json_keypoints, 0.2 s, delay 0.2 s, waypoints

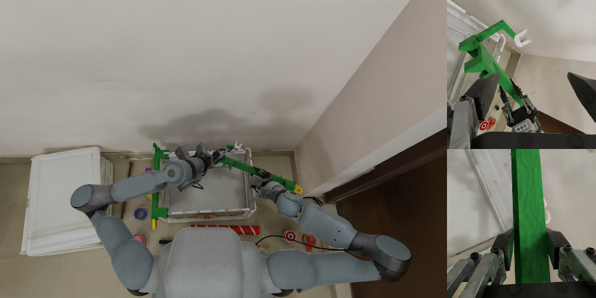R 428 -190 378, 67 36 -65, 75 -32 58, 36. L 452 -54 553, 50 -58 -65, 34 -56 76, 79. Camera 65 -25 1568, 37 -1 -93, 0 -100 2
{"right": {"points": [347.8, -233.4, 456.5, 406.8, -181.2, 361.8, 448.5, -199.2, 394.3]}, "left": {"points": [392.3, 16.2, 630.1, 468.6, -81.2, 590.4, 435.1, -25.9, 514.9]}}

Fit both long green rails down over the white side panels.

{"right": {"points": [353.0, -209.5, 467.5, 423.2, -161.1, 382.5, 438.1, -164.0, 395.5]}, "left": {"points": [402.7, -19.5, 651.1, 480.5, -119.5, 621.8, 443.3, -74.3, 540.3]}}
